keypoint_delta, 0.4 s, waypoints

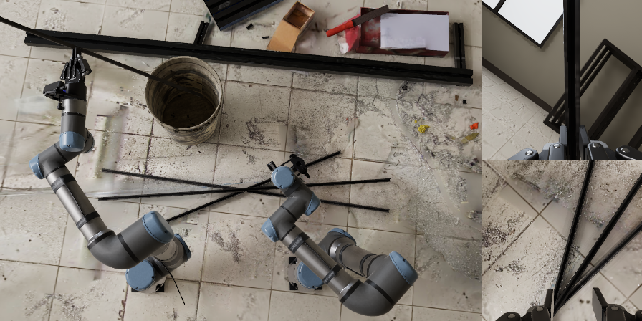R 203 2148 378, 5 98 17, 61 11 -78, 41. L -494 1709 710, -1 0 100, 79 -61 1, 14. Camera 2386, 2 98 20, 100 -2 0

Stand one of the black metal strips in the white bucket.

R404588507517509483467499449 L570580500489510500511490500
